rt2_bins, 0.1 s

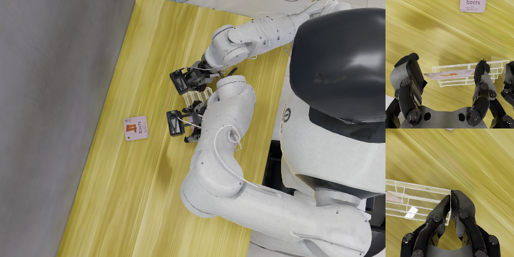R 402 -144 99, 46 36 -81, 62 -78 1, 0. L 365 -4 175, 46 19 -87, 40 -92 1, 82. Camera 294 298 1467, 4 -22 -97, -98 -19 0

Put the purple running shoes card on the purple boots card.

0 128 128 128 128 128 128 255 127 128 127 128 129 128 85
